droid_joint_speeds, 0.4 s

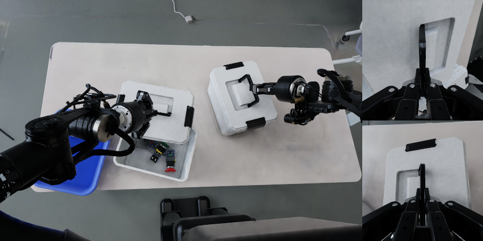R joints 82 -33 -4 79 135 -28 23, 476 -105 184, 41 39 -83, 26 -92 -31, 8. L joints -105 57 40 -107 -39 1 16, 369 224 213, 39 -41 -83, 87 -14 48, 7. Camera 144 194 865, 30 -8 -95, 0 -100 8

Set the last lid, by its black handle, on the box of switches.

[0.00, 0.00, 0.00, 0.00, 0.00, 0.00, 0.00, 1.00, 0.03, 0.55, 0.10, -0.67, 0.49, 0.15, -0.04, 1.00]
